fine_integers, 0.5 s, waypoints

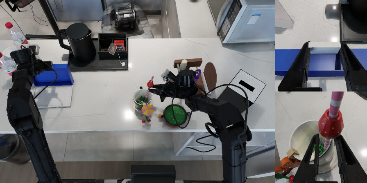R 446 -33 134, 33 86 -40, 85 -45 -27, 23. L 587 490 141, 77 4 -64, 6 -100 0, 40. Camera 2 28 918, 48 1 -88, 1 -100 0
44608,-3301,13410,-19211,-9406,-10300,2292,58692,48975,14142,-28204,-805,-13304,3993

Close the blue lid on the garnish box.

44020,-4950,14406,-19210,-9406,-10302,2456,58692,48975,14142,-28183,-803,-13324,3704
